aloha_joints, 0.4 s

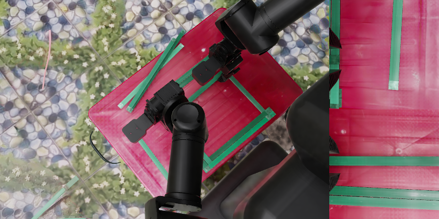R joints -65 -36 115 -92 -34 46 19, 340 -176 33, 0 8 -100, 100 -2 0, 28. L joints -18 6 -54 -76 114 -45 76, 342 43 35, 0 0 -100, 100 -7 0, 30. Camera 158 220 1230, 17 -16 -97, -68 -73 0
[-0.318, 0.103, -0.936, -1.328, 1.996, -0.784, 1.326, 0.32, -1.133, -0.621, 2.002, -1.613, -0.594, 0.797, 0.335, 0.30]

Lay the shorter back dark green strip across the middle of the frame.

[-0.349, 0.327, -1.101, -1.568, 2.063, -0.706, 1.376, 0.34, -1.202, -0.507, 2.027, -1.513, -0.522, 0.770, 0.433, 0.30]
